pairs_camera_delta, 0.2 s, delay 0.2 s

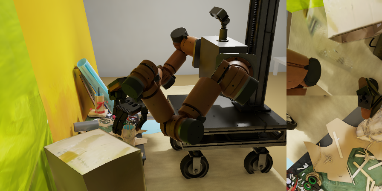R -81 197 1793, 4 96 28, 97 -10 21, 101, tips -95 -61 159, -140 -167 149, -117 -189 146, -38 -90 41, -19 -109 35. L -32 55 1440, 40 91 13, -85 31 43, 151, tips -95 46 167, -181 205 114, -158 229 110, -37 91 41, -19 109 33. Camera 911, 0 -94 -34

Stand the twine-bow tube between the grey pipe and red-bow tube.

R: position x=+0 y=+1 z=-1 rotation rx=+0.1 ry=+0.0 rz=+0.0 grip=-50 thumb thumb_x=+2 thumb_y=-9 thumb_z=-7 index index_x=+21 index_y=+25 index_z=+0 middle middle_x=+36 middle_y=+44 middle_z=+4 little little_x=+0 little_y=+0 little_z=+1 | L: position x=+0 y=+0 z=+0 rotation rx=-0.1 ry=+0.0 rz=+0.0 grip=-1 thumb thumb_x=+0 thumb_y=+0 thumb_z=+0 index index_x=+0 index_y=+0 index_z=+0 middle middle_x=+0 middle_y=+0 middle_z=+0 ring ring_x=+0 ring_y=+0 ring_z=+1 little little_x=+0 little_y=+0 little_z=+1
